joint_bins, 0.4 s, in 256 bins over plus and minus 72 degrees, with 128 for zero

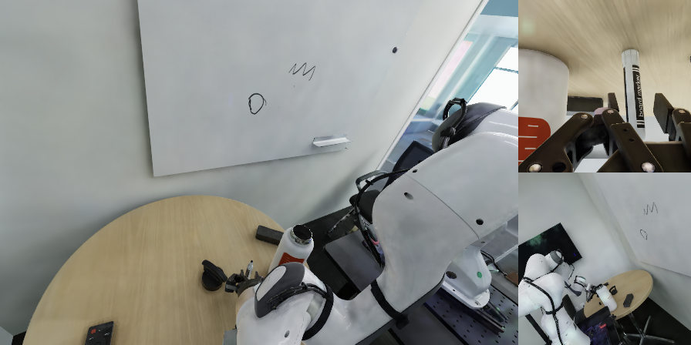R joints 89 60 -8 -89 -43 118 145, 539 -238 64, -39 -66 -64, 86 -51 0, 39. Camera 793 7 655, -52 -66 -55, -84 49 21

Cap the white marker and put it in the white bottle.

129 125 129 128 129 126 127 116
